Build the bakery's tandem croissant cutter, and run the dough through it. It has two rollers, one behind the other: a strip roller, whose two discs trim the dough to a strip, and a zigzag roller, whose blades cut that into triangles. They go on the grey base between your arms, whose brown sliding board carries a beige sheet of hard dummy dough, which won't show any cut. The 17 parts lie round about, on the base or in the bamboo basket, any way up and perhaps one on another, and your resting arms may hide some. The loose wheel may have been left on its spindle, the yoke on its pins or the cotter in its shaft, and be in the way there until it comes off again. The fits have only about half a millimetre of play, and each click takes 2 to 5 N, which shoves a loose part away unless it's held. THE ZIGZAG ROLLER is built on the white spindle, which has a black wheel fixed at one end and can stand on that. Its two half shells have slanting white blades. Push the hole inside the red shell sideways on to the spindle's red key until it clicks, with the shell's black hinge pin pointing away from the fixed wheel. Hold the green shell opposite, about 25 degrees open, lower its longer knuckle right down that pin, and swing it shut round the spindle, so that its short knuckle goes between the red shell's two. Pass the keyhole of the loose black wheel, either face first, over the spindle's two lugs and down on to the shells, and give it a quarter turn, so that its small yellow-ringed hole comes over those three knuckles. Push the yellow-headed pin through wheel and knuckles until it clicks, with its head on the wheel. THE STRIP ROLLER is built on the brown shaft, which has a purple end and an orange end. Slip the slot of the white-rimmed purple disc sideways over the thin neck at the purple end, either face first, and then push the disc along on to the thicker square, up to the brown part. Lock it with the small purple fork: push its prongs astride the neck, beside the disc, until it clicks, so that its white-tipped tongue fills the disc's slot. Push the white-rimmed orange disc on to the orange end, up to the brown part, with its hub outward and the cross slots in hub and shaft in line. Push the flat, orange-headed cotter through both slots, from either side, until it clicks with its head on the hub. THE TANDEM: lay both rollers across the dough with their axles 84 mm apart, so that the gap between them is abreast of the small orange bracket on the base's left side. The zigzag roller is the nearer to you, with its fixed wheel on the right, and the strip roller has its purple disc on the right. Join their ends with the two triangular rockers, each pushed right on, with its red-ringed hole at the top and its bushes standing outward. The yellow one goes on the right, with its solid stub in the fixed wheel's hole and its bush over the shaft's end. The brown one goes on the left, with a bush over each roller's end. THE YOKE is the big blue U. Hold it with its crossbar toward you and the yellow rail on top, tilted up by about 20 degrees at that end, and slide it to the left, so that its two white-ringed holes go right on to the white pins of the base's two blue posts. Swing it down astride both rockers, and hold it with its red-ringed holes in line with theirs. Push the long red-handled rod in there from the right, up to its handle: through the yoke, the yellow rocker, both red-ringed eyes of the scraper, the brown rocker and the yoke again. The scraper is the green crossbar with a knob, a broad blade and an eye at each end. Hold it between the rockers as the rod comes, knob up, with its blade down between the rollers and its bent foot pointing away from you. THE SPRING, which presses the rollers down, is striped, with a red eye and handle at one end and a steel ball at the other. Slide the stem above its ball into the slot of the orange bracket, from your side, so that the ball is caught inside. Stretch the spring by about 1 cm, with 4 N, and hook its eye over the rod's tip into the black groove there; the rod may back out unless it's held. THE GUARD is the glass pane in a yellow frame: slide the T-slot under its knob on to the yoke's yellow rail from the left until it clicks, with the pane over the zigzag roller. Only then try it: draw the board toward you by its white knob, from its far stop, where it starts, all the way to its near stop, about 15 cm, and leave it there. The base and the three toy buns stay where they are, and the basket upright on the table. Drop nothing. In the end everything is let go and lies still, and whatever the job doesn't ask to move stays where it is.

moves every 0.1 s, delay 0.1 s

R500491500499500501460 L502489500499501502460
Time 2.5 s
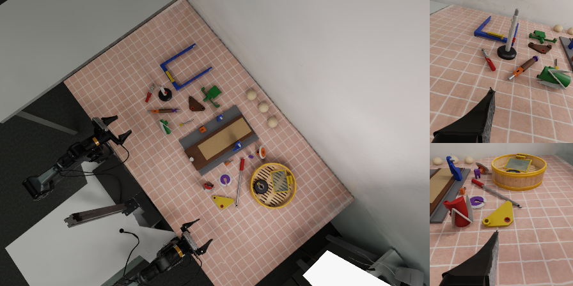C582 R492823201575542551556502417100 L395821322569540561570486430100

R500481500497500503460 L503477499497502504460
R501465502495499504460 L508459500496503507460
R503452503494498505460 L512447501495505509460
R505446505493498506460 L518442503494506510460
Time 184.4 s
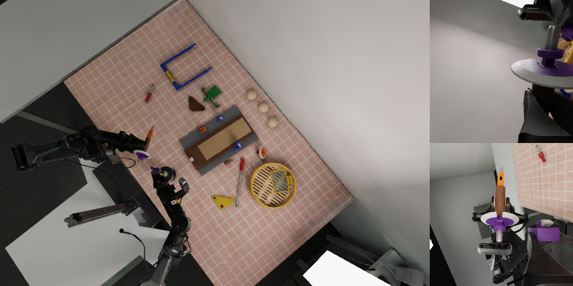C582 R444771263447530580502594466021 L436768287597490478502594466020

R486489497500497508490 L489504482501508499490
R488492499500497507490 L490504485500507500490
R490494500500498505490 L491504488500506501490
R491495500500498505490 L492504489500506501490
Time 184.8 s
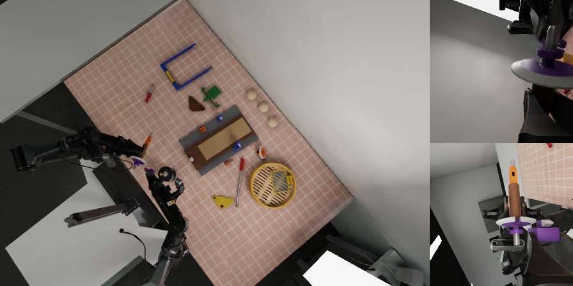C582 R439768262443527578497594465021 L433769281595490470500594467020

R492495500500498504490 L492504489500505501490
R493495501500499504490 L493504490500505500490
R493495501500499504490 L493505491499504500490
R493495502500499504490 L493504491499504500490
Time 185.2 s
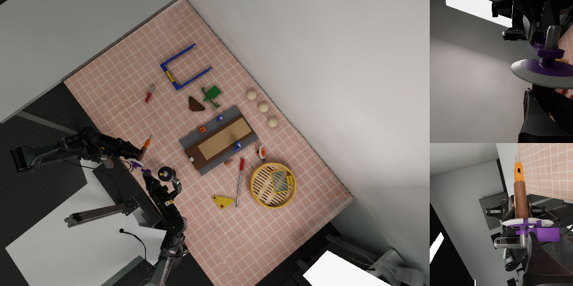C582 R436767261440526576495593464021 L431770279593491465498595468020

R497496503 L495503493
R499497503 L496502495
R500498503 L497501496
R501498503 L497501497
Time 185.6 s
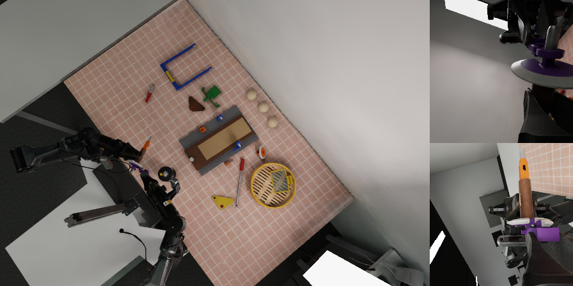C582 R435767261439525575494593464021 L430771278593491464497595468020

R501498503 L497501497
R501498503 L497501497
R501499503 L498501497
R501500502
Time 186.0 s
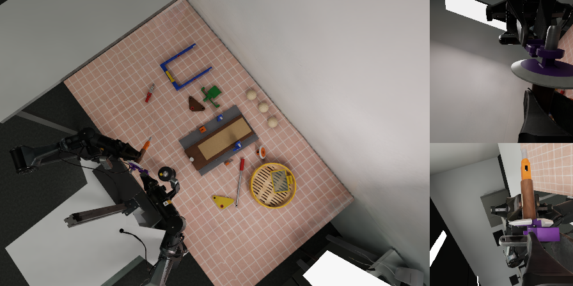C582 R435766261439524575493593465021 L430771277592490463497595467020

R501501502
R500502501
R500502501
hold
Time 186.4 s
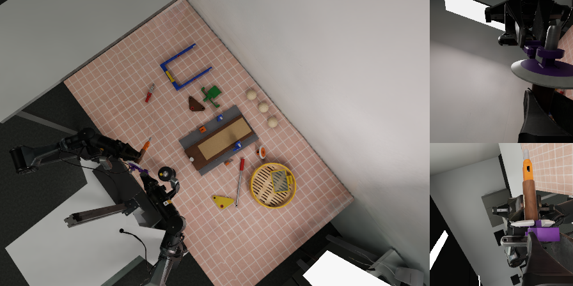C582 R435766261439523575492593465022 L430771277592490463497594467020

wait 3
R499501501
R498501501500500499490
R497501502
R497502502501500498490
R497502503
R497502503
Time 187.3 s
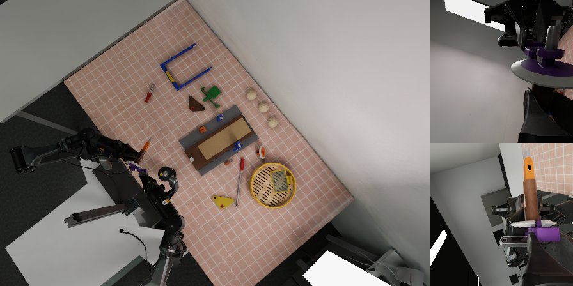C582 R433766262438524575493594465022 L429771277592490463497594467020

R497502502
R496501502
R495501503
R494502503
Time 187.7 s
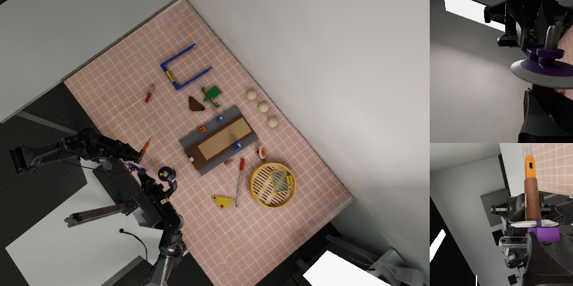C582 R432766263439524575494594466022 L429771277592490463497594467020

R496501503
R498501501
hold
hold
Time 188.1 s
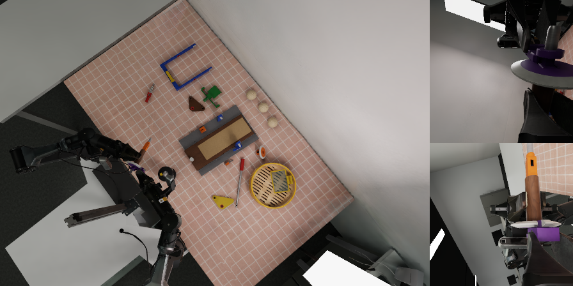C582 R431767263439524575495594466022 L429771277592490463497594467020

hold
R500501501499500500490
R499501501
R497501502
R495501503
R493501503
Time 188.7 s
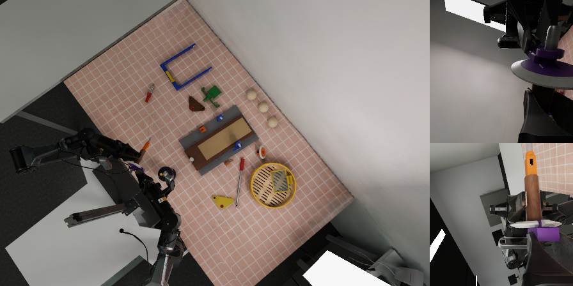C582 R430767264438524575494594465022 L429771277592490463497594467020

R493501504
R494501503
R494500503
R493500503
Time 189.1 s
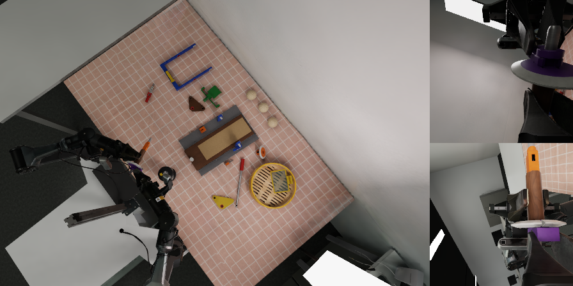C582 R428767265439524575495594465022 L429771277592490463497594467020

R494500503
R496500502
R497500501
R497500501 L499498499
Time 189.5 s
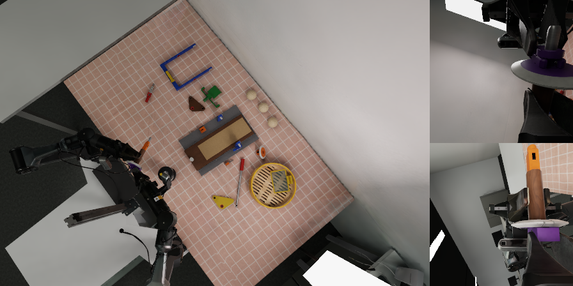C582 R427767265439524576494594465022 L429771277593490463497594467020

R497500501 L499498499
R497500501 L499498499
R497501500 L500498498
R497501500 L500499498
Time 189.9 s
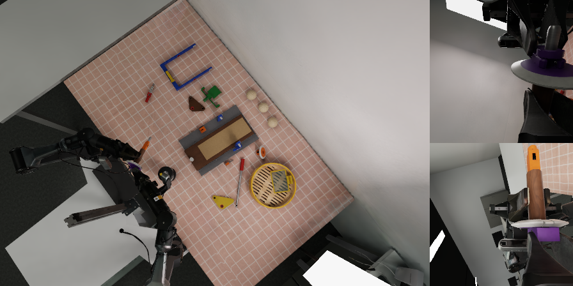C582 R427767266440524576494594466022 L429771277593490464497594467020

R497501500 L500499498
R497501500 L500499498
R497501500 L500499498
R497501500 L500499498
R497501500 L500499498
R497501500 L500499498
R499501500 L500499498
R500501500500500500490 L500499498
R500501500500500500518 L500499498
R500501501500500500518 L500499498
R500501500500500500514
hold
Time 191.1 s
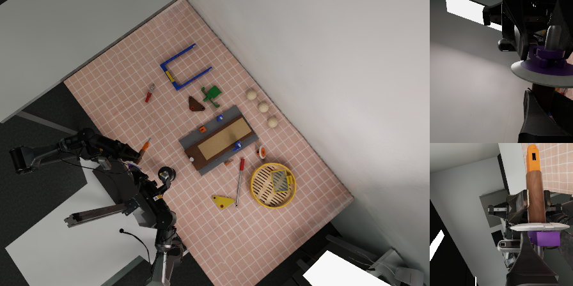C582 R426768266439525575495594465038 L429771276592490462497594467020

R503499500
R502499500
R503499497
R505498495
R509497490
R511497486
R508498486
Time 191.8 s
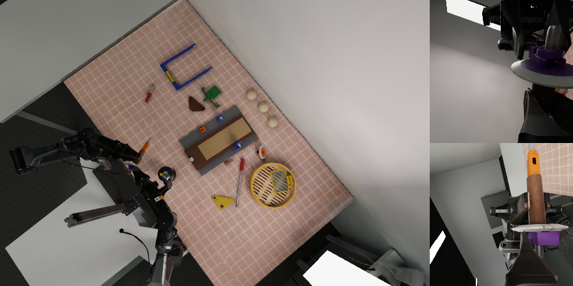C582 R428766265440524577494594466038 L429771276592489462498595467020

R505499486
R504500487
R504501487
R504501488
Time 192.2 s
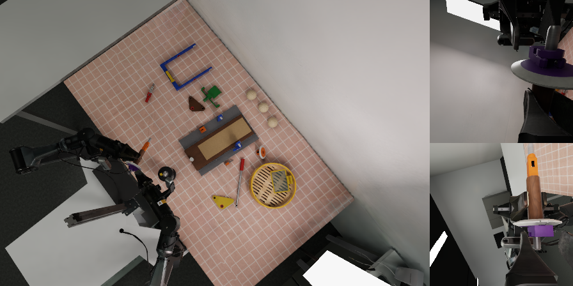C582 R431765262441523577493594467038 L429771276592489462498595467020

R504501488
R504501488
R502501489
R500502492
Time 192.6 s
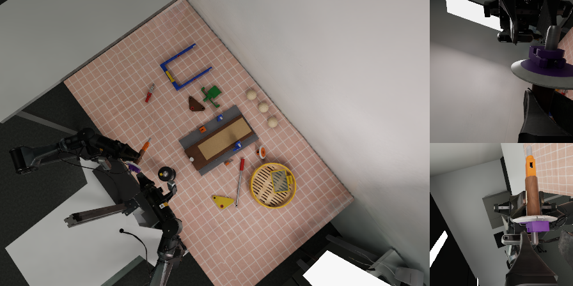C582 R433764260441523577493594467038 L429771276592489462498595467020

R499503494
R499503495
R499503495
R499503495
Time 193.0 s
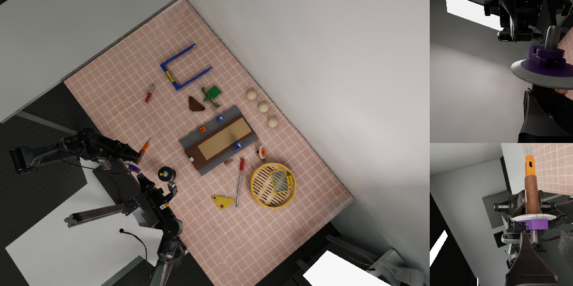C582 R433764259440523577493594467038 L429771276592489462498595467020

R499503496
R499502498
hold
hold
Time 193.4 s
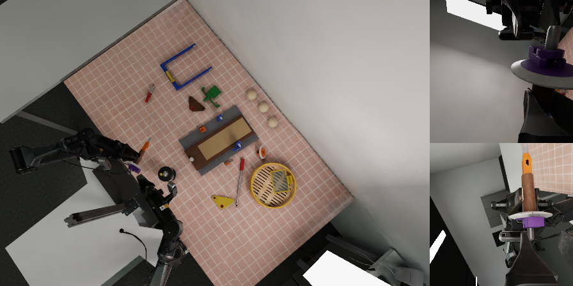C582 R433765258440524576494594466038 L429771276592489462497595467020

hold
R509508506498503496486
R518516512497505492486
R528522518495508488493
R534525522495509486500
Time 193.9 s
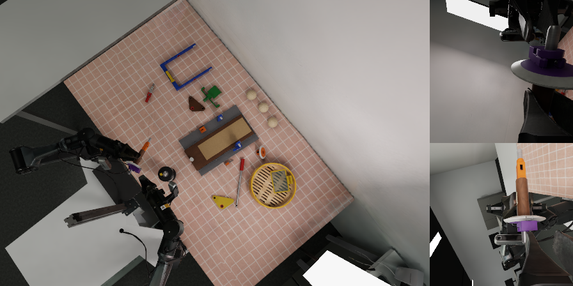C582 R435768259442529576498593463025 L429771277592490462497595467020

R535522522496510486500
R536522521497510485500
R538522520497510484500
R538520519497509485500
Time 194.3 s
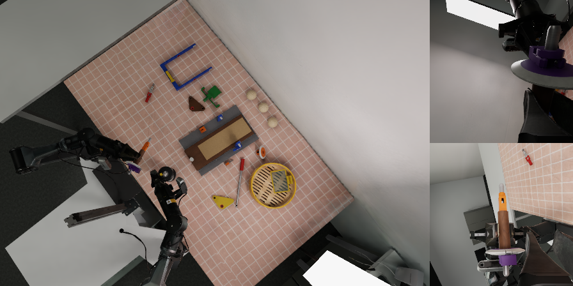C582 R445776264454542578508590457025 L429771277592490462497595467020

R540519519497509484500
R541519518498508483500
R540518517498508484500
R541517515498507484500
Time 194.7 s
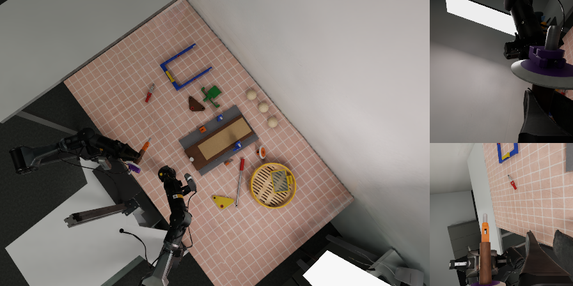C582 R456784268468552579519585452025 L429771277592490462497595467020

R544516515497507483500
R542514514498507483500
R543514513498506482500
R545514512498506482500
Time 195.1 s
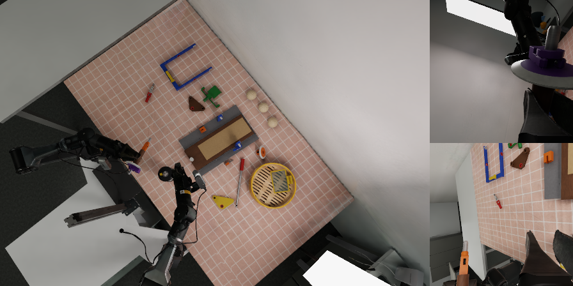C582 R468790271482560578529579446025 L429771277592490462497595467020

R542512512498505483500
R544511511498505482500
R546510511498505481500
R543508510498504482500
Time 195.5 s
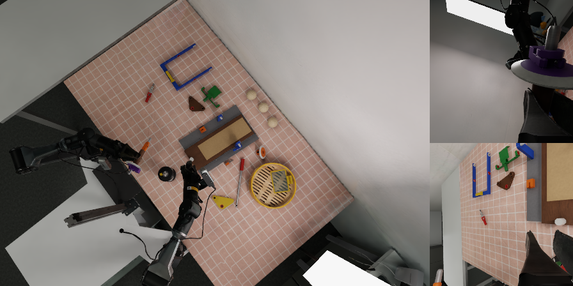C582 R480795273496566575539571441025 L429771277592490462497595467020

R544508509498504481500
R546508509498503480500
R542506508498503482500
R544505508498502481500
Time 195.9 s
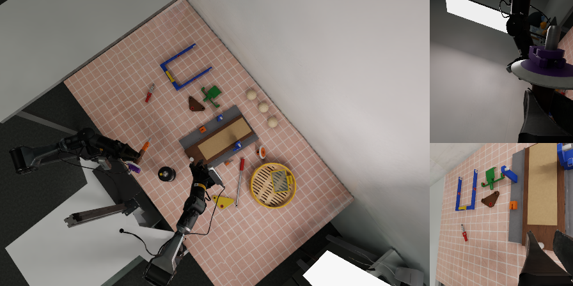C582 R492800275510569572549560436025 L429771277592490462497595467020

R546504509498502480500
R540502508498501482500
R542502508498500481500
R544502508497500479500
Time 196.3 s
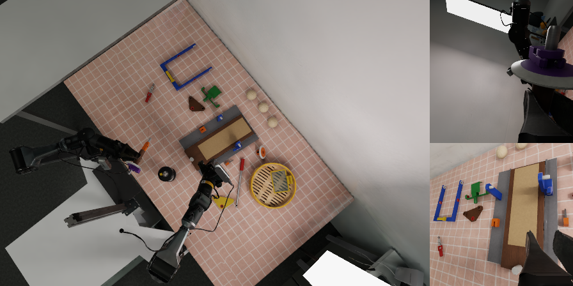C582 R504803276523569568558547433025 L429771277592490462497595467020

R538500508498500482500
R540500509498499481500
R543500509498498479500
R535499509499498483500
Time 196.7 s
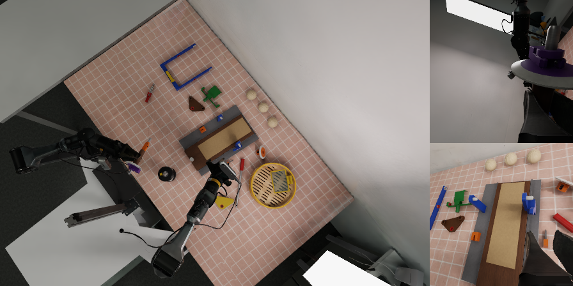C582 R516806277535568565566532431025 L429771277592490462497595467020

R536499509498496481500
R539499510497495479500
R544500511496493476500
R544501512495492475500
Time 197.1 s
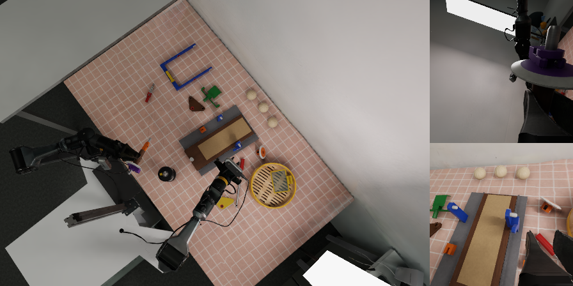C582 R528809278545564562573515433025 L429771277592490462497595467020

R541502513495490475500
R538503514495489475500
R535504515495487476500
R532505516495487477500
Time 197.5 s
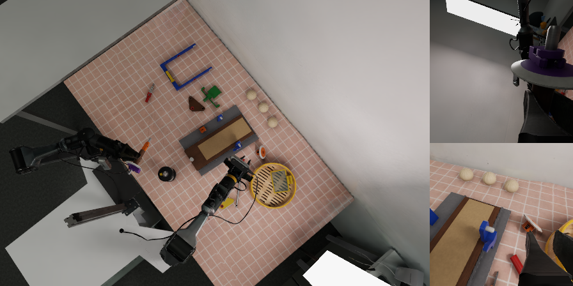C582 R540812280553557562580491440025 L429771277592490462497595467020

R528507516494485478500
R526509516494484479500
R522512515494483481500
R518515515495482483500
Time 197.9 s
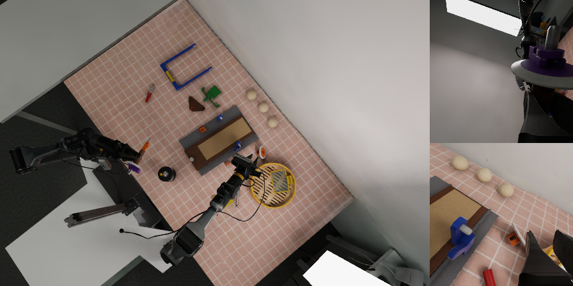C582 R550818283556552565583466456025 L429771277592490462497595468020

R513519515494481485500
R509521514495480486500
R505513512497485491500
R502511510498487492500
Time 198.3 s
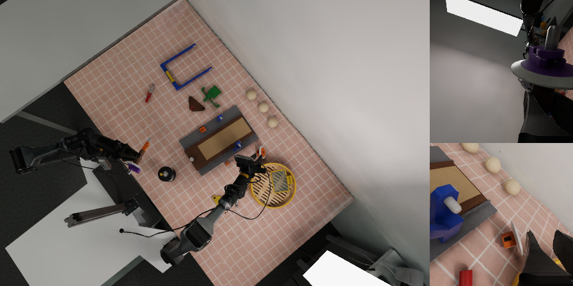C582 R554826285550550571583450476025 L429771277592490462497595468020

R500510509499488494500
R500511509499488494500
R500510508498489495500
R499505507499492496500
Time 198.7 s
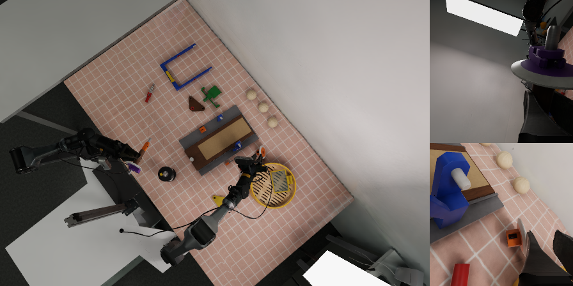C582 R555831286545550574582445487025 L429771277592490462497595468020

R498503507501493497500
R498503507501494498500
R498504506501493498500
R498505505500493498500
